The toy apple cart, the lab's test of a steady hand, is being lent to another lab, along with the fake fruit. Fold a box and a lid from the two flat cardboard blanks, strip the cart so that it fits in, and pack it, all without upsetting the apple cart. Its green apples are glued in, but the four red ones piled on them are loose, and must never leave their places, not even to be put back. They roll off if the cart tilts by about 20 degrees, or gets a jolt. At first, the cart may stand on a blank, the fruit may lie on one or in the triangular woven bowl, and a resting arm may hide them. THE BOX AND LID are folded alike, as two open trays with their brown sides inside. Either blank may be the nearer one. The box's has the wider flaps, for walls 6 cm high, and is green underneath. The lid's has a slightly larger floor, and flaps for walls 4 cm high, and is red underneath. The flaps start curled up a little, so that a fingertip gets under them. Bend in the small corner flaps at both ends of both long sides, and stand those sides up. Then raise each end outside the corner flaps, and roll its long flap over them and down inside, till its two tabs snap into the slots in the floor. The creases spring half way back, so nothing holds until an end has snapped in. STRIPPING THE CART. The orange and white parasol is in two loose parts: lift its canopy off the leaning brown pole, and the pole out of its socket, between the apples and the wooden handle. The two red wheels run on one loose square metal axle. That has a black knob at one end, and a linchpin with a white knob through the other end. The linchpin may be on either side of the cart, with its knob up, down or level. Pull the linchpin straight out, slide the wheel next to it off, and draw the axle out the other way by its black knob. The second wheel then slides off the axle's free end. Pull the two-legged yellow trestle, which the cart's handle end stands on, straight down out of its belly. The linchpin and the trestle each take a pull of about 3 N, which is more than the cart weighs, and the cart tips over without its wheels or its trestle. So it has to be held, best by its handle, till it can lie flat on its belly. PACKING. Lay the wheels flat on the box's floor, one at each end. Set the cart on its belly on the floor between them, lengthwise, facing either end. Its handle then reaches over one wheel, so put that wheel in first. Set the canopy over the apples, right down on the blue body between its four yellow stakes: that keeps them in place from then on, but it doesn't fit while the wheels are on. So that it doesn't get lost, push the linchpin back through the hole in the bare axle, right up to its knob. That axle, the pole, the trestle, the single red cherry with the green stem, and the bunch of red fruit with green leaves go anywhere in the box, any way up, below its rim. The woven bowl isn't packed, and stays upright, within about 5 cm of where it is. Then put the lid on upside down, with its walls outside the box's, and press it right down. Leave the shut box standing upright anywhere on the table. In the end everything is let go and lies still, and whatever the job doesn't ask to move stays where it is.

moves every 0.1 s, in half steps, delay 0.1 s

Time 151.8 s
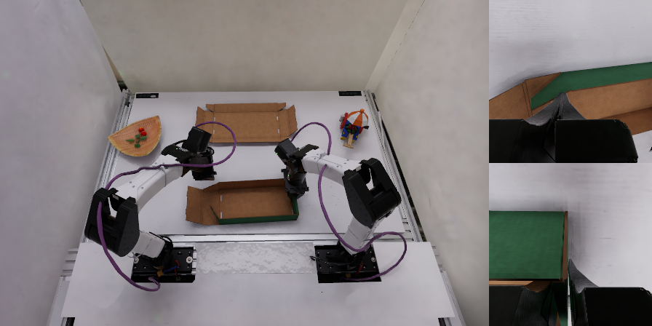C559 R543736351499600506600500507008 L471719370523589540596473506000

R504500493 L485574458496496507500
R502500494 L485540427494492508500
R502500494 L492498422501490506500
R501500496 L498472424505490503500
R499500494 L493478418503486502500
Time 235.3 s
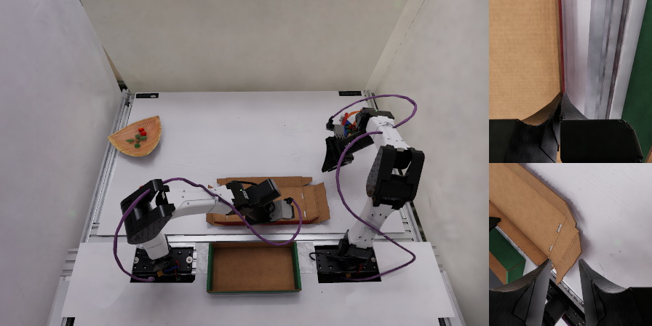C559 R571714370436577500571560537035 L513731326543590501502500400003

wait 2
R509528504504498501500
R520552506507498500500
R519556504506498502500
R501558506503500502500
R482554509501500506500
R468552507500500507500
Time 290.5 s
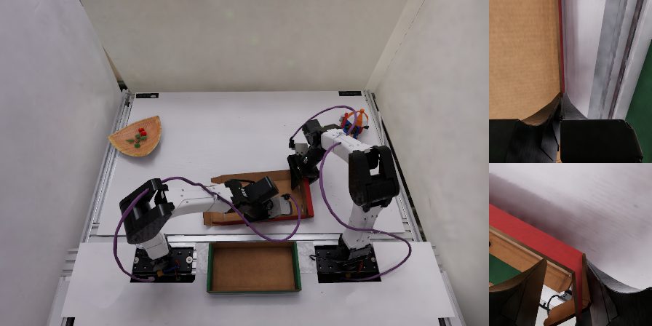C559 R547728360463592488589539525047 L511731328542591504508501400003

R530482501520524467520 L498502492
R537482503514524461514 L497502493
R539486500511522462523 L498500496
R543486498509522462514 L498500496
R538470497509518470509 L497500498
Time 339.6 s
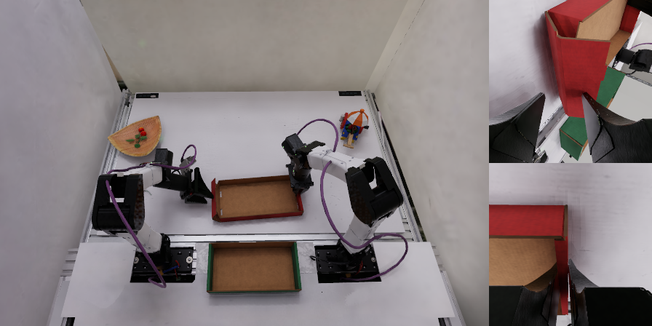C559 R548736356499600509600500509008 L470727350581558508558418504050

L554500513
L545502516
L529500525502492511500
L519494530504492522500
L511492530505494532493
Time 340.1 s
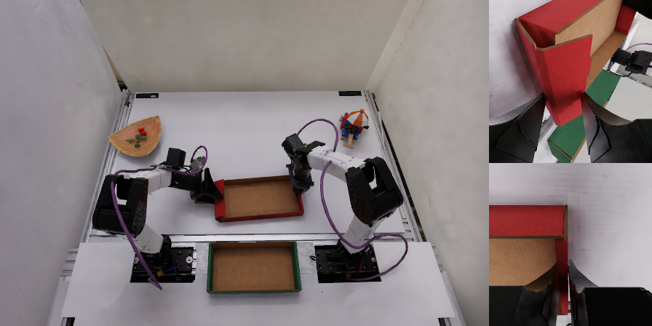C559 R549736356500600509600499509008 L477727349580560506559420507045

L509492530505494539493
R496500502 L506494531506494545491
R494500501 L504498527505494549495
R494500501 L501496527506492538500
R494500501 L499496526506492526500
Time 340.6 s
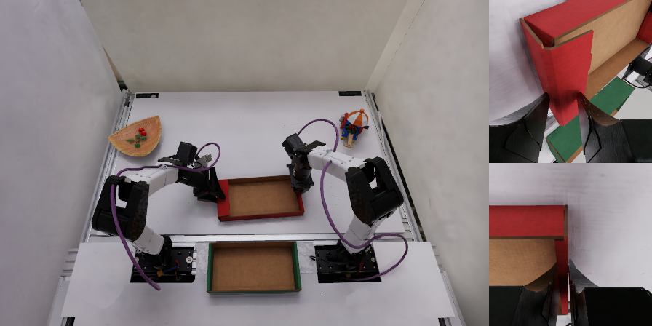C559 R549736356500600509600499508008 L479728349564577504577436506036

R494500501 L498494525507492514500
R496500502 L500494524507494507500
R496500502 L499496523507494504500
R496500502 L499502519505496506500
R496500502 L500506514504496505500
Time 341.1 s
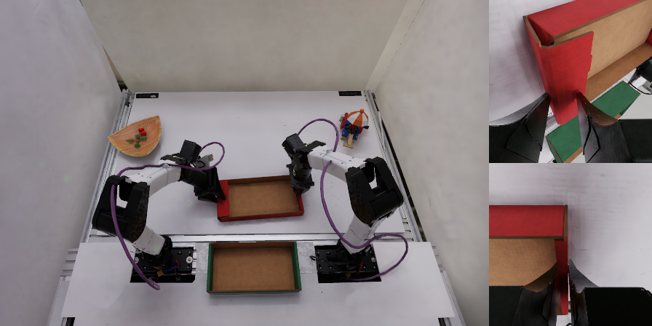C559 R549736356500600509600500509008 L478728349561580504579439508035

R496500502 L499510512501498506500
R496500502 L498510513502496504500
R496500502 L499510512504498505500
R496500502 L501510513503498507500
L501510513503498507500
L501510513501496506500
L498510513502496504500
L498510513504496505500
L499510512504498505500
L501510513504498505500
L501510513504498505500
L501510513501496506500
L499510512501496506500
L499510512504496505500
L504502512502498511500
L508494513503498517500
L509500518502496526500
L511504522503496531500
L509508523502494533495
L506514523502494536495
L503514524503494538494
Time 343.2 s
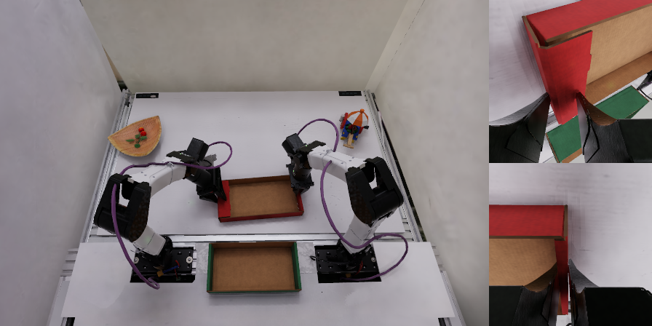C559 R548736356498600509600501509008 L479728349549587502587451507033

L503516524502494543500
L501516523502492547495
L500518522502492550500
L497522522503492548494
L497526522505492547500
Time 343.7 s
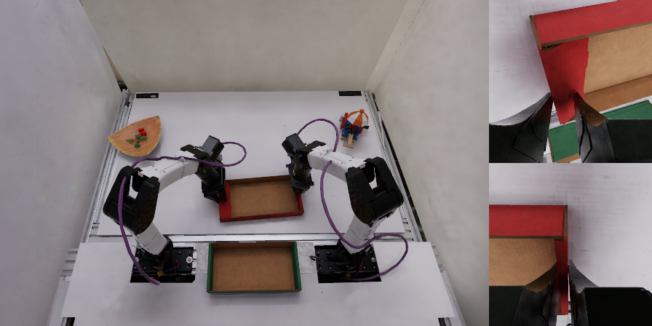C559 R548736357499600509600501509008 L479730349524597499597476507027

L495530521505492547495
L495532521506492548500
L492540519507494536500
L489544517508494524500
L489536517509494516500
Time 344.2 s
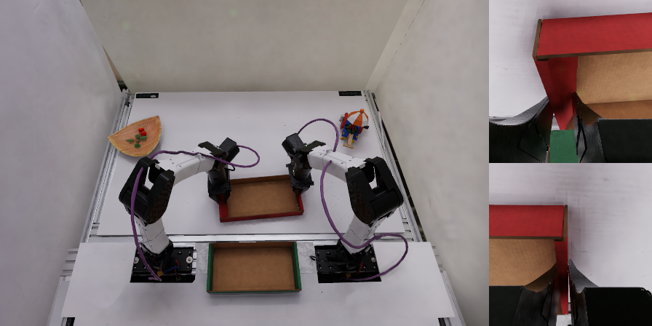C559 R548736357498600510600501509008 L478734349504600497600496507023

L493530517508494510500
R502500497 L493526517508496510500
R504500498 L490514518509496508478
R504500498 L488506518510498507478
R504500498 L489500517510498507486
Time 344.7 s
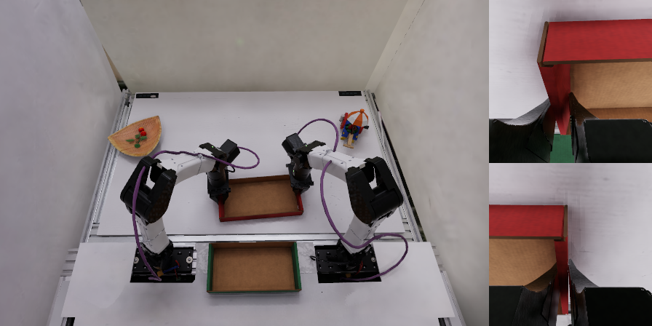C559 R548736357499600510600500509008 L476735349501600498600499508008

L491498513509500504493
L491498513509500504493
L491498513509500504493
L493498514509500504493
L493498514509500504493
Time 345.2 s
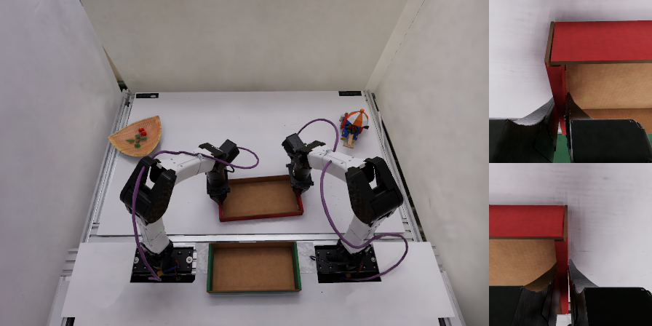C559 R548736357499600510600501509008 L476735349501600498600499509008

L498502513508500503493
L503506514506500502493
L504508512
L504508512
L503506514
L503508514
L503508514506500502493
L503508514506500502493
L503508514506500502493
L503508514506500502493
L503508514506500502493
L503508514506500502493
L504506512
L504506512
L504506512
L504506512
R500500500 L503494507504500498529
R499498502502500501492 L503480499503500495529
L504450501503500495525
L500420493502500497500
L501392496
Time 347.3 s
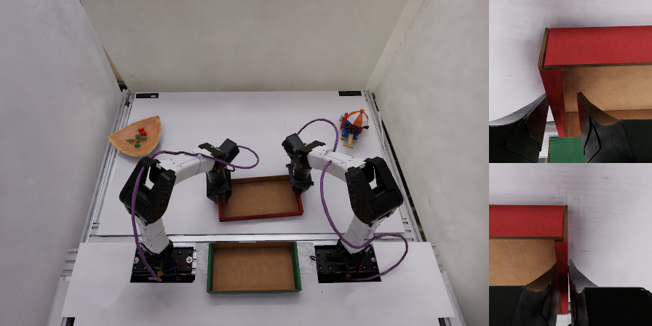C559 R548736357498600509600501508008 L478733350503600501600497508036

L500402493
L491406470497496501500
L479414445491492506500
L476414433490490508500
R499500502 L474418422493484507500
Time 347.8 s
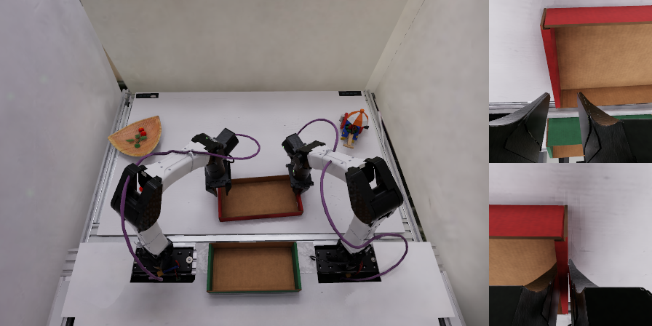C559 R548736357498600509600501508008 L478719350505600504599494510036

R500500500 L468434408492480509500
R500500500500500500492 L460450395489476512500
R499474512505498503492 L453466384487478513500
R498446525509498504492 L454476379488482514500
R496428531513496506492 L459480390489484512500
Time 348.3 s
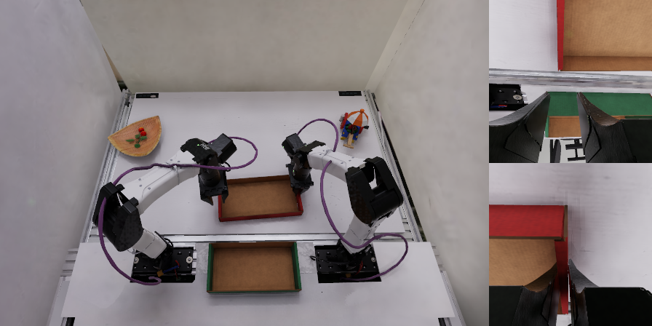C559 R548735357498600509600501508008 L476710335505600505598494517036

R505426549513506506492 L461478394492488512500
R517440557507516504492 L462480396490490510500
R528460555499522502492 L460484398492492512500
R533480566499524502492 L462486396492498512500
R531498572499526502492 L462488396492502512500
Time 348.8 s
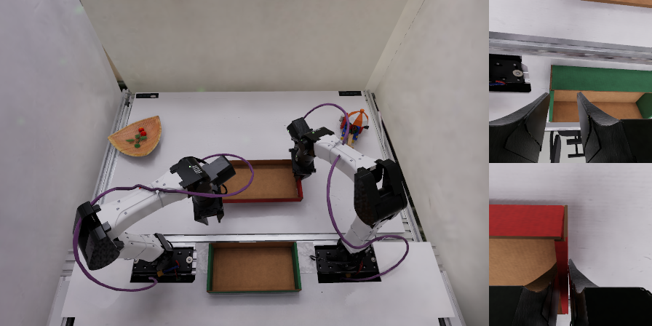C559 R548723369495598518600505501008 L474706318506600505599493516036

R529506578501526503492 L462492399492504512500
R531504586505528503492 L469500399493506510500
R529502585507526504492 L478506405496508509500
R528500580508524503492 L484510414496506509500
R521502562505518503492 L484508441496500509500
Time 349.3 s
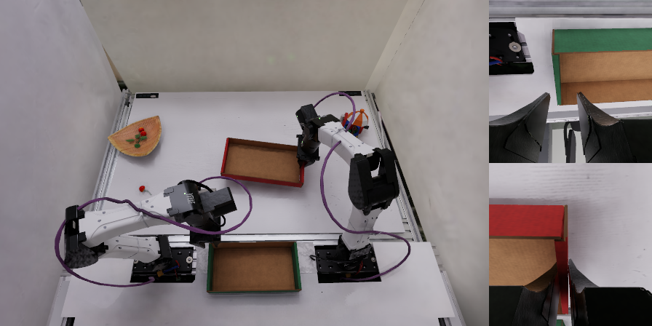C559 R554723382496598521599507486008 L474705299507600503600493502036

R516504555505514503492 L483510457498494511500
R515504546503512502492 L484512467499492509500
R516504545504512501492 L485514465499494509500
R515504542504512501492 L486512471499494509500
R511504530502510501492 L486508485500492507500
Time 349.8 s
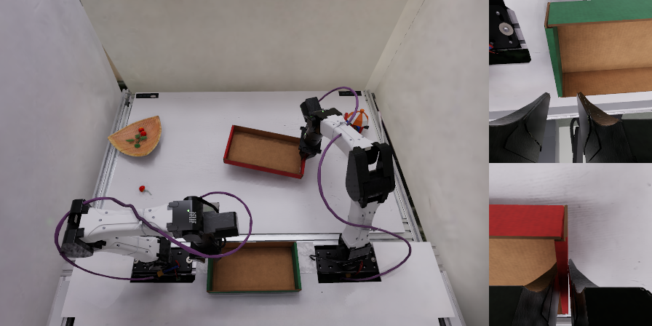C559 R556723389497597523598508479008 L475707291506600502600494500036

R509504523502506501492 L485504494502492508500
R508504517 L481504499500492510500
R507504514 L478504500500494510500
R509508508498504499492 L477504499499496512500
R509512504 L475502498499496512500
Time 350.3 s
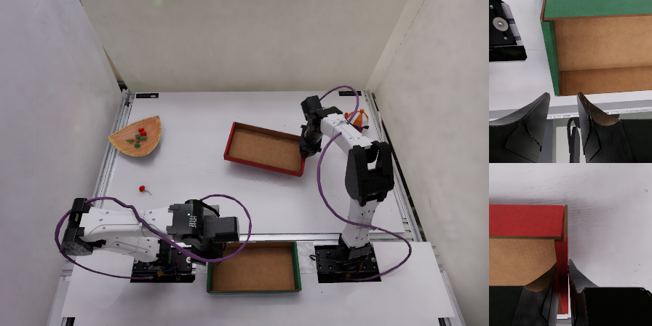C559 R556723390497597523597509478008 L475708290507600502600493502036

R509514497495504497492 L475502498498498513500
R510518492492502497492 L475502495495498514500
R509522487491502496492 L473502494495498514500
R509522487491502496492 L473502494495500514500
R510522490491502496492 L474502492495500514500
R510522490492502497492 L474502492495500514500
R508522491493502496492 L474502492495500514500
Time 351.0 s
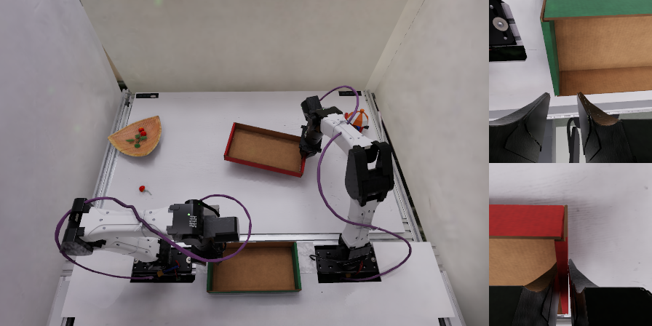C559 R556723390497597522597508478008 L475708290507600502600493502036

R508520491493502496492 L474502492495500514500
R508520491493502496492 L474502492495500514500
R508520491493502496492 L474502492495500514500
R508520491493502496492 L474500492495500514500
R508520491493502496492 L476500493497498512500
R507520493493502496492 L481498496496498509500
R507518493495502497492 L485498497498498506500
R506512495 L488498497
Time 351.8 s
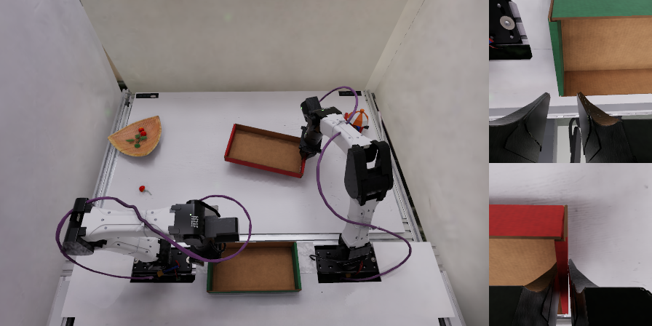C559 R556725389498598520597507477008 L474708290503600501600497502036

R505506496 L488498497
R504504498 L489498498
R504502498 L489498498
R504502498 L489498498
R503502499 L489498498
R503502499 L489498498
R503502499 L489498498
R503502499 L489498498
L494498498
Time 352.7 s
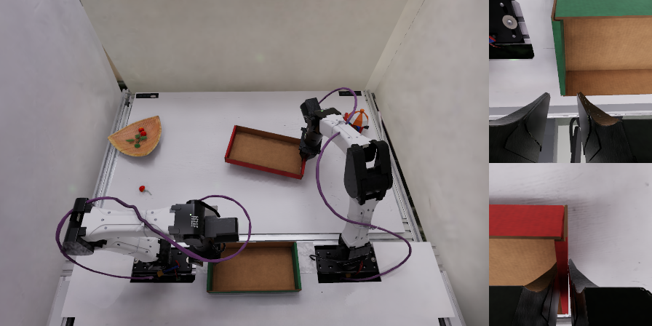C559 R556726389498598520597506477008 L473708290502600501600498503036

L496498499
hold
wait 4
R499498504 L501524503
R501496506 L499550504498502499500
R499496504 L499572504498502499494
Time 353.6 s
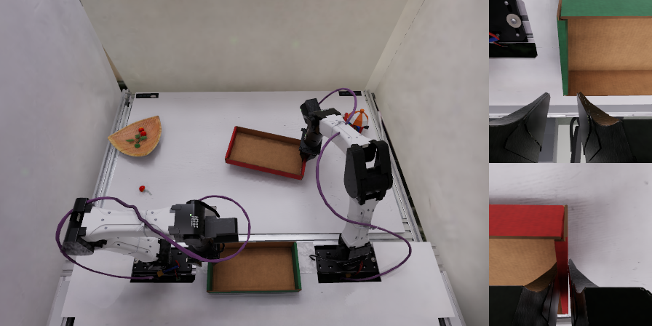C559 R557726388499598519597506477008 L471710290499600501600501503036

R501496506 L505572506499502497494
R499496504 L516552508501502491500
R499496504 L520542509502502489500
R499496504 L518538510501502491500
R499496504 L513536509502502494500
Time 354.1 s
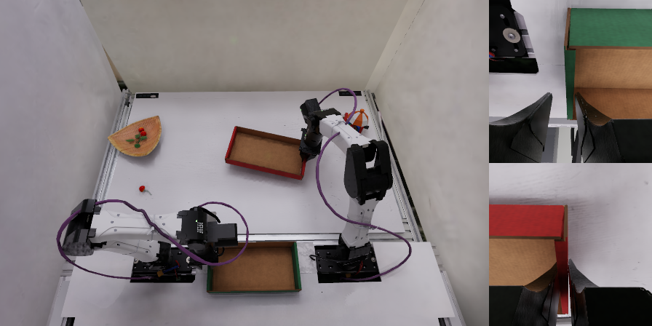C559 R557726388499598519597506477008 L470721290498600500600502503031

R499496504 L512534508
R499496504 L510530507
R499496504 L510526507
R501498503 L507520507501504498470
R500500500 L507514507501504498470
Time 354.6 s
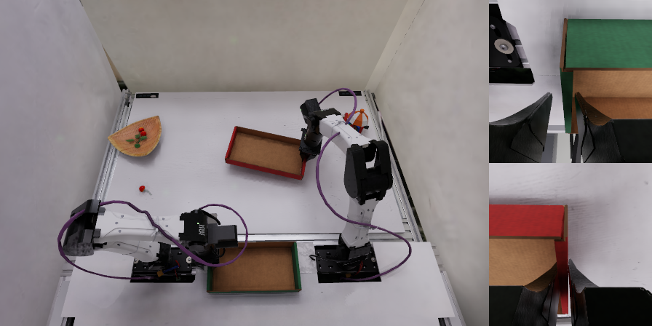C559 R557726388499598519597506477008 L471725290500600500600500504020

L505510506500502500481
L503510507500502500493
L504504505501500498493
L507500504501500498493
L507500504
L508500506
L508500506
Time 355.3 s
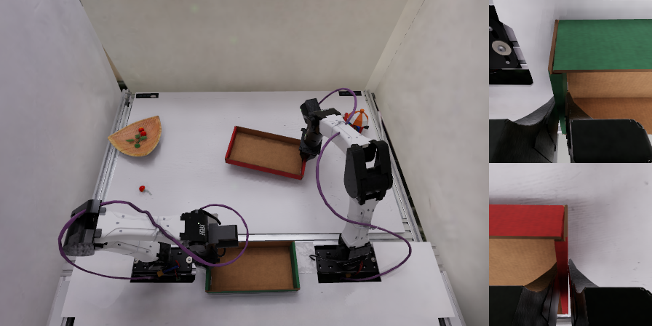C559 R557726388499598519597506477008 L471725290500600499600500503009

L508500506
L508500506
L508500506
L508500506
L507500504
L507500504
